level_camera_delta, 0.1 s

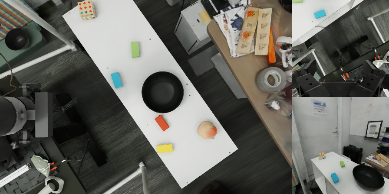R -273 631 -13, 1 100 2, 2 2 -100, 85. Camera 1026, 0 100 4, 100 0 0

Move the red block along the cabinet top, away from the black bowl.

R551514498499470500500
